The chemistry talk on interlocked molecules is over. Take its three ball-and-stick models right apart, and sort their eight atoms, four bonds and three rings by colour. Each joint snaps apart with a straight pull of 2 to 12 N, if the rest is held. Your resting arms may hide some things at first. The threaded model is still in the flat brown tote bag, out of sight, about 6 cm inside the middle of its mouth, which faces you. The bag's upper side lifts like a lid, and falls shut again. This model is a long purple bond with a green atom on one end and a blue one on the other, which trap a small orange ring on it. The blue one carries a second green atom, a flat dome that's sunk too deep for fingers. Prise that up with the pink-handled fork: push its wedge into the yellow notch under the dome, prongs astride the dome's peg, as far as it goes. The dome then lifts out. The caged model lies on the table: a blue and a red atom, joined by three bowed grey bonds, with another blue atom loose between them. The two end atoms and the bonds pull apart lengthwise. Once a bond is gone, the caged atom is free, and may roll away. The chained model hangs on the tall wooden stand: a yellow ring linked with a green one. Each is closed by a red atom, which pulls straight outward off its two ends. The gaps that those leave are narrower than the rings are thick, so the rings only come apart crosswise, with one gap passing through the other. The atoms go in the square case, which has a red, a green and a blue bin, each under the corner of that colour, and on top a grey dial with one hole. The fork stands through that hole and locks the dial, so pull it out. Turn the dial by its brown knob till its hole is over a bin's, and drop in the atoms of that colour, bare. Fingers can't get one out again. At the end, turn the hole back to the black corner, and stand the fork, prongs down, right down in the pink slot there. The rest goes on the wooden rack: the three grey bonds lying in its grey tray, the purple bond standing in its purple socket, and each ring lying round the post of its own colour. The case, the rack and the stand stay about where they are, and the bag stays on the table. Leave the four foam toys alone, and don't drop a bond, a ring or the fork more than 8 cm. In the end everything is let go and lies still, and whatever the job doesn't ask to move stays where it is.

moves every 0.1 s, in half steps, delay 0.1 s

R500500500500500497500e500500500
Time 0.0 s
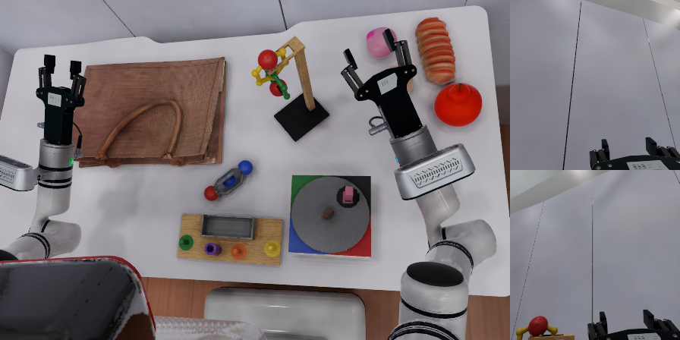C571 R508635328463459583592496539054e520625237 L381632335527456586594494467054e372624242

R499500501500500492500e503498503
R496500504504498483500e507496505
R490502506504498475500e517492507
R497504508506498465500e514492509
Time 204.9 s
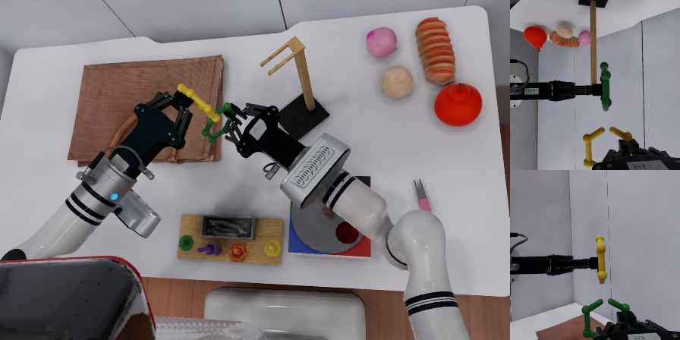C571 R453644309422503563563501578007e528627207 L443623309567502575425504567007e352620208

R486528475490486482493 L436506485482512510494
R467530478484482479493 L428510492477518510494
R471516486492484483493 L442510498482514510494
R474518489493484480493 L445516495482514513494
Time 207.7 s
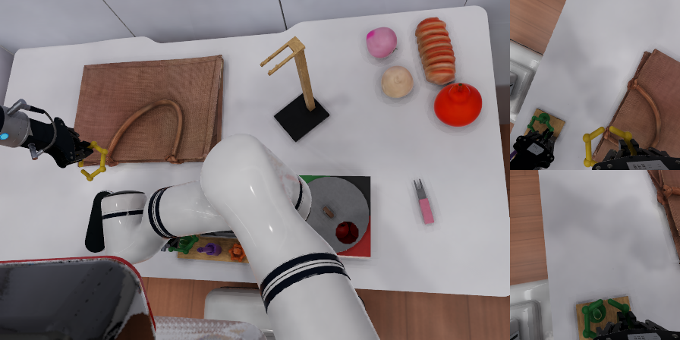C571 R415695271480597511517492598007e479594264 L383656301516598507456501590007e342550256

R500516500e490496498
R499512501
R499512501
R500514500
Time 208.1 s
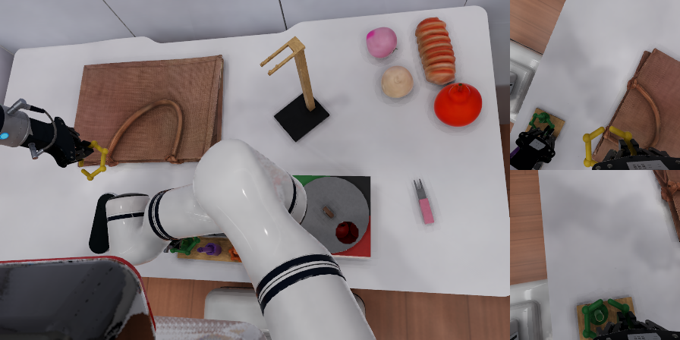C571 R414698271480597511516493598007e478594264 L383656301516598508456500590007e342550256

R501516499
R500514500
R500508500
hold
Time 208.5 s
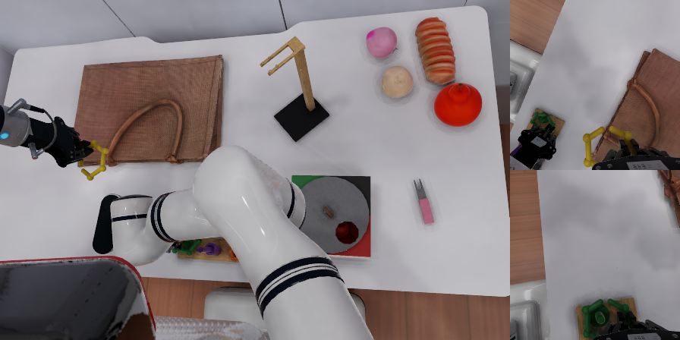C571 R414701271480597511517493598007e477595263 L383656301516598508456500590007e342550256

R500500500501500499514
R501500501501500499511
R501500501500500500508
hold
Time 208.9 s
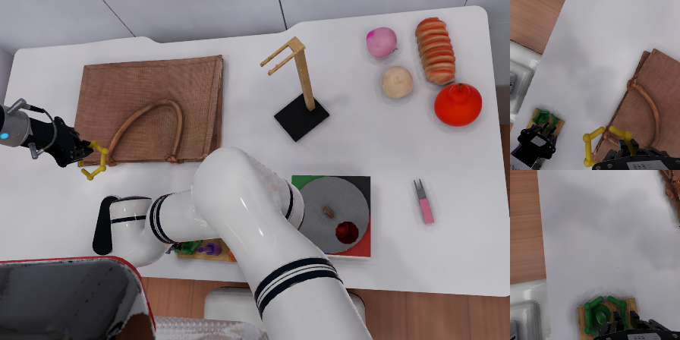C571 R414701270480597511516492598016e477595263 L383656302516598508456500590007e342550256

hold
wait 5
R500474500
R500446500
R505428506500502500510
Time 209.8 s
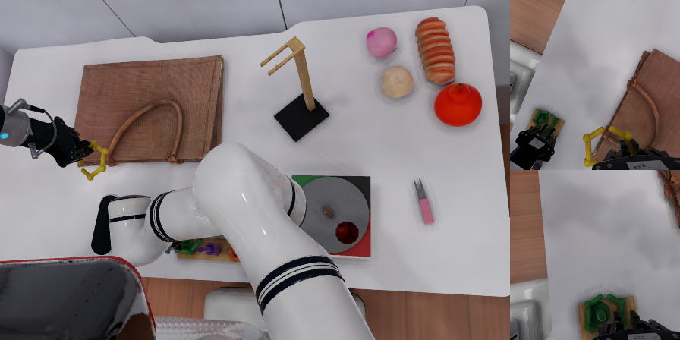C571 R415698270481598510517493598016e478594264 L383656302516598508456500590007e342550256

R516426509499502499510
R514454509500502500507
R526464511499506499500 L527510492504504496494
R542460508493510495500 L555520486509508489494
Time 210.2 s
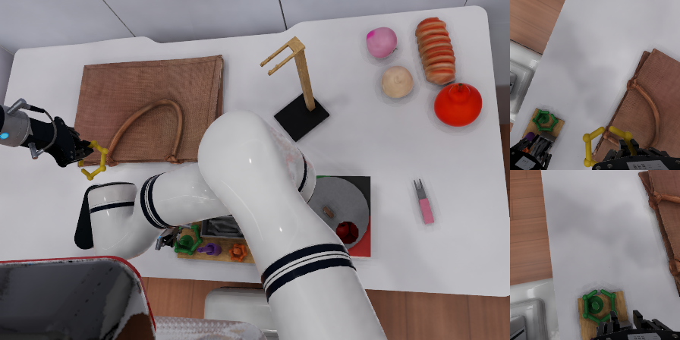C571 R417686270481598509518494598025e482586268 L384656302517598509456500590007e342551256

R552452513492512497500 L569526478511512485494
R533470510496508498500 L539518484506506492494
R542482508497510497500e529478512 L541516482506506492494
R556482503495514497500 L555520483511508488494
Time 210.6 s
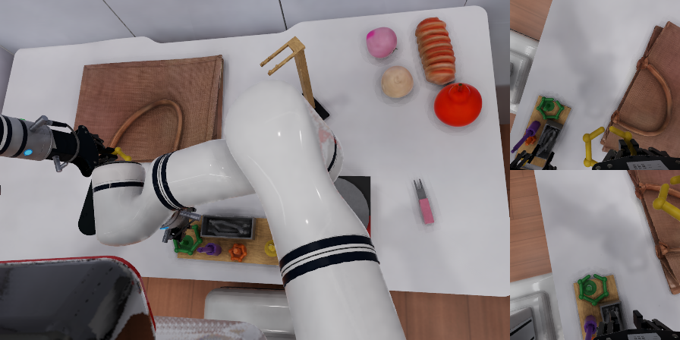C571 R425680272484598506524498597025e489581272 L394660299524596514460497592007e341553256

R570480510495518494500 L569526476512512487494e493538504
R543488510497512497500 L541518485506508492494e493532501
R544494504497512497500 L543518483505508493494
R558496502497516497500 L553522482508508491494
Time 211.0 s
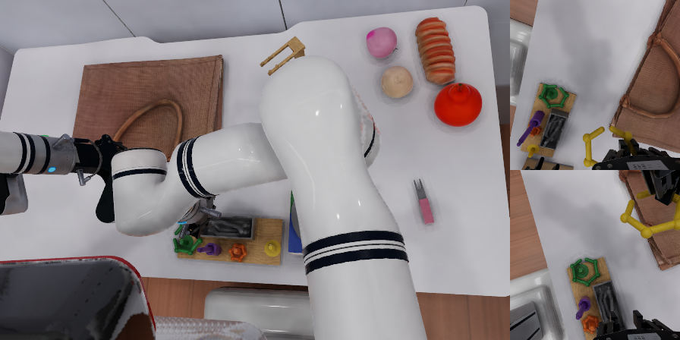C571 R435677273487599505532500595025e495578274 L404663296532593518465494594007e340557257

R575496506496518496500 L572526473511514488494
R546496507497512497500 L542518481505508493494
R547498504497514497500 L544520477503508497494e504550507
R558500499497516497500 L554524476504506499494e509566510
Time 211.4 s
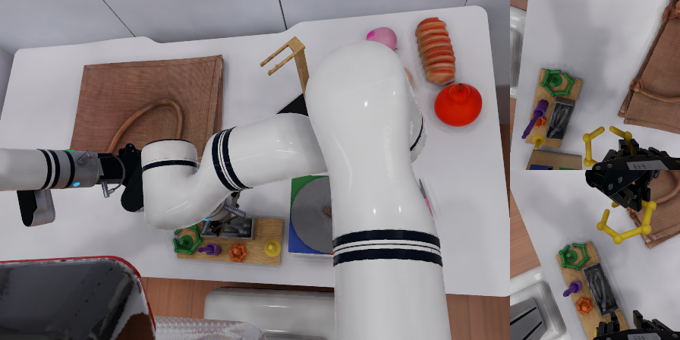C571 R447676273489599504543501590025e505577274 L415667293538590522469490594007e341565259

R575502503497518494500 L569532463504510496494
R545500505500512497500e539508495 L542520476500508497494
R545502505500512497500e542510492 L542520476499506501494
R557502500497516497500 L550526475498504504494
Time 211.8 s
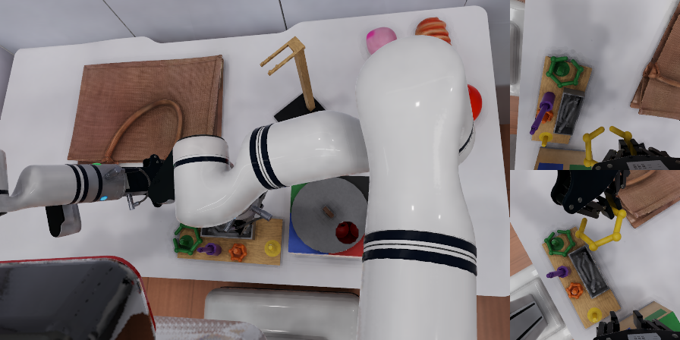C571 R457676273493600503551501586025e513577274 L424671289541589522473489596007e343575261

R576504502497520494500 L569530463500508503494
R548502503497514497500 L544518474500506503494e533546513
R548502503497512497500 L540522473497506508494
R558502502497516497500 L547530469494502511494
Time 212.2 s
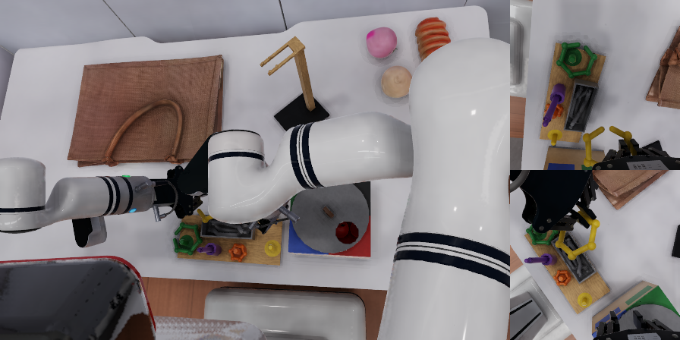C571 R469677273495600502560501580025e523577271 L434677284537590521475488596007e353586266

R574504501499520496500 L563532457494506511494
R545502500500512497500 L541520471497506508494
R545502503497512497500 L540520473494504511494
R556502503497516497500 L543530467492502518494
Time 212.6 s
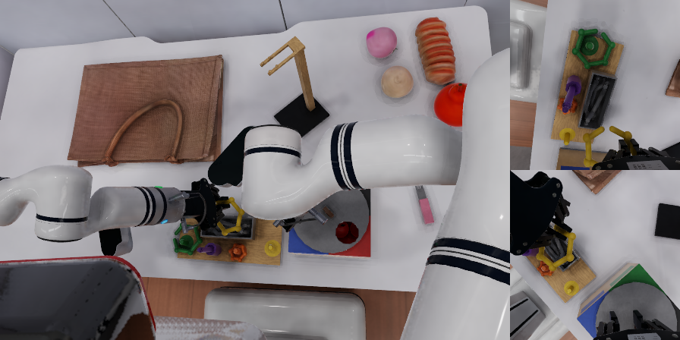C571 R480677273498600501568501574025e531575268 L442682279531594517477490597007e366592270

R573504504499522496500 L560534450489504518494e607534509
R547502501500512497500e535504479 L540522461492506509494e567526500
R517500501e515508490 L536524462491504511494
L539534463491502516494
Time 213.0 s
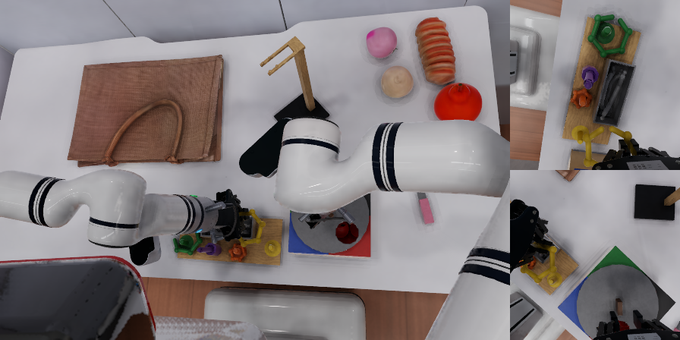C571 R491678273500600500575500567025e538575265 L450687274523596513479492597007e381596272

L555536451489504518494
L538540461492504512494
L520544474496502504494
L504548486
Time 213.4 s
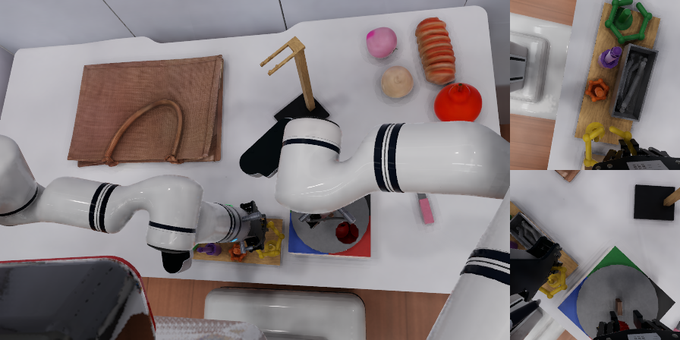C571 R490678273500600501575500567025e538575264 L458695268512599508480495598007e397600270

L500548494
L499528496
L500510494
L501500499500502500514
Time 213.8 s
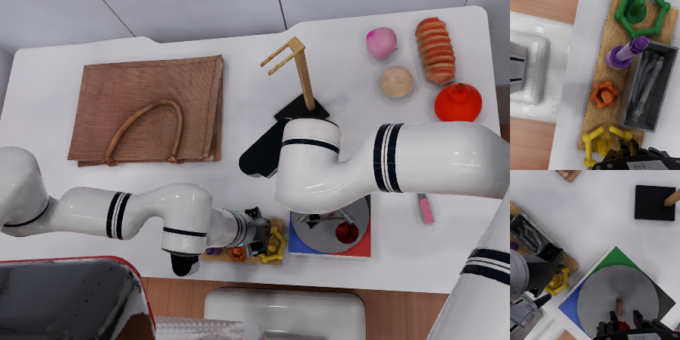C571 R490678273500600500574500567025e538575264 L458702267512599507480495598007e399603267

L500500500500502500511
L500500500500500500508
hold
hold
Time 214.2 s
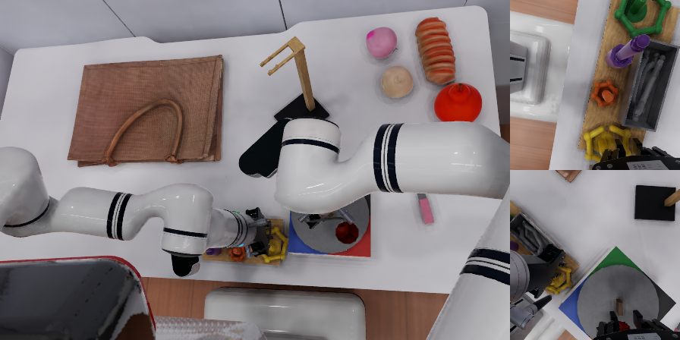C571 R490678273500600500574500567025e538575264 L458702267512599507480495598017e399603268

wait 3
L499472499
L499442499
L496428504
L490430509
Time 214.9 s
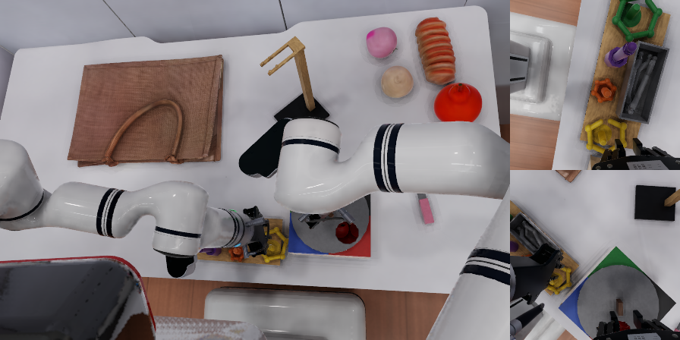C571 R490678273500600500574500567025e538575264 L459695267513599507481495598017e398600270

L473442524e476456527
L458454534e459458523
L448458544
L467472526
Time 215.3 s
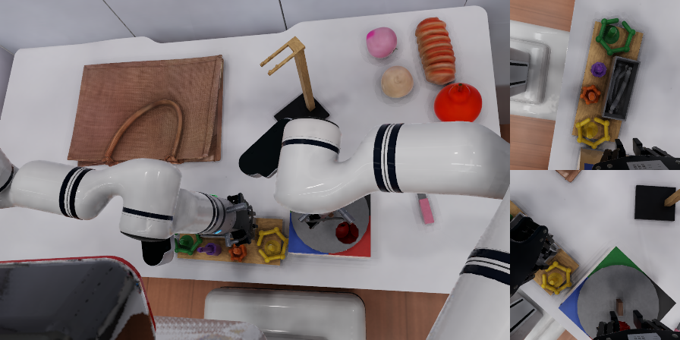C571 R490678273500600500574500567025e538575264 L453684272513599508482495598017e392592274

L464476526
L460470530
L448464544
L464478526
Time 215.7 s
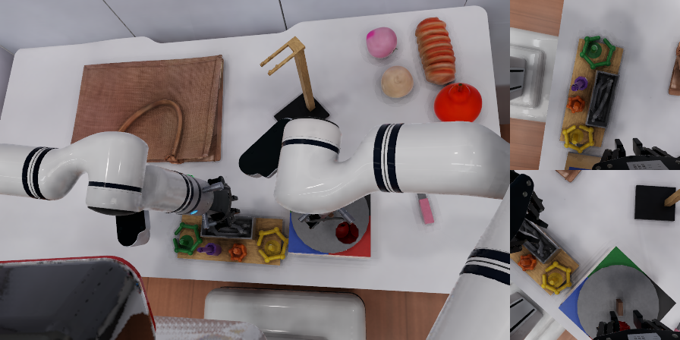C571 R490678273500600500574500567025e538575264 L446678278513599508482495598017e384587276

L463478525
L457470530
L451466541
L464476526
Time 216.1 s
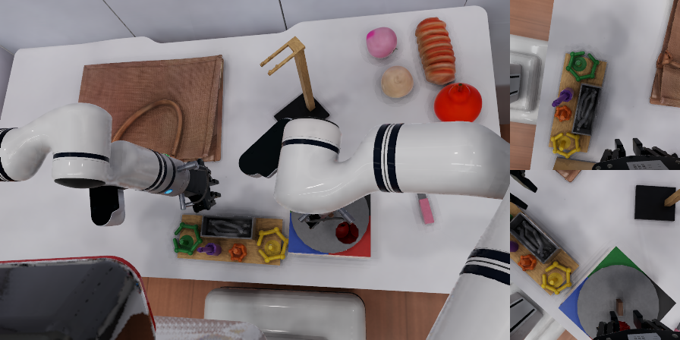C571 R490678273500600500574500567025e538575264 L438673285512599508482495598017e376583276

L471480518
L474482515e476496494
L473482518e479498495
L478488511
